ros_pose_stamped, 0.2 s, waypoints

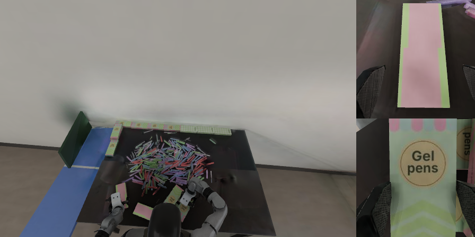R 212 -88 59, -44 22 -87, 50 87 -3, 63. L 201 323 61, 64 28 -71, 40 -92 0, 81. Camera -57 -27 1113, 69 3 -73, 8 -100 3
right_pose: {position: {x: 0.2117, y: -0.0879, z: 0.0590}, orientation: {x: -0.251, y: -0.933, z: -0.052, w: 0.251}}
right_gripper: {position: 0.0632}
left_pose: {position: {x: 0.2007, y: 0.3232, z: 0.0610}, orientation: {x: -0.907, y: -0.188, z: -0.369, w: 0.079}}
left_gripper: {position: 0.0813}

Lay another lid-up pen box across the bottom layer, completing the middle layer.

right_pose: {position: {x: 0.2153, y: -0.0836, z: 0.0630}, orientation: {x: -0.257, y: -0.931, z: -0.067, w: 0.251}}
right_gripper: {position: 0.0481}
left_pose: {position: {x: 0.2006, y: 0.3228, z: 0.0608}, orientation: {x: -0.907, y: -0.187, z: -0.369, w: 0.077}}
left_gripper: {position: 0.0822}
